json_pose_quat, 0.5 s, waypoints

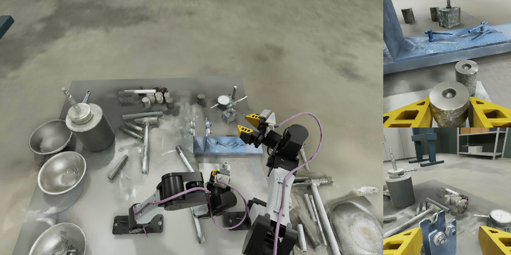R 272 -187 324, 66 75 -1, 75 -66 -1, 50. L 203 -121 41, 96 -22 -19, -24 -97 -6, 29. Camera -178 14 958, 57 -1 -82, -3 -100 -1
{"right": {"position": [0.272, -0.187, 0.324], "rotation": [0.293, -0.647, -0.290, -0.641], "gripper": 0.050}, "left": {"position": [0.203, -0.121, 0.041], "rotation": [0.054, 0.764, -0.109, 0.634], "gripper": 0.029}}

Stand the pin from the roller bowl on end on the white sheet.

{"right": {"position": [0.272, -0.187, 0.325], "rotation": [0.292, -0.646, -0.291, -0.642]}, "left": {"position": [0.207, -0.121, 0.046], "rotation": [0.061, 0.760, -0.088, 0.640], "gripper": 0.016}}
